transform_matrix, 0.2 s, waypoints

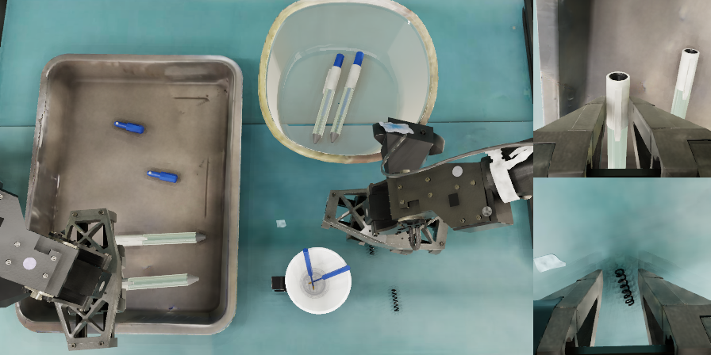R -22 -152 12, 0 0 -100, -23 -97 0, 24. L -99 186 81, 0 0 -100, 100 8 0, 14. Camera -157 -4 812, 26 0 -97, 1 -100 0
right matrix: 0.974 -0.228 -0.003 -0.022 -0.228 -0.974 -0.001 -0.152 -0.003 0.002 -1.000 0.012; gripper: 0.024
left matrix: -0.082 0.997 0.005 -0.099 0.997 0.082 0.000 0.186 0.000 0.005 -1.000 0.081; gripper: 0.014

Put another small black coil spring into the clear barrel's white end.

right matrix: 0.975 -0.224 0.000 -0.021 -0.224 -0.975 -0.003 -0.153 0.000 0.003 -1.000 0.010; gripper: 0.000
left matrix: -0.082 0.997 0.010 -0.099 0.997 0.082 0.000 0.186 -0.001 0.010 -1.000 0.080; gripper: 0.000
